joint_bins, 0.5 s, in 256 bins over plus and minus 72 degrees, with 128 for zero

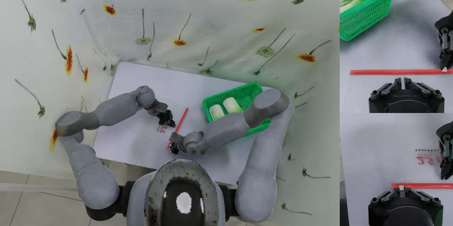R joints 18 70 -106 118 99 -20 35, 266 20 13, 15 34 -93, 92 -39 1, 10. L joints 14 -51 55 -85 -15 12 58, 375 5 14, -22 -52 -82, -92 39 -1, 9. Camera 19 24 1280, 32 1 -95, 4 -100 1

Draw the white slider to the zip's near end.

128 128 128 128 127 129 127 61 128 128 128 128 128 128 128 0
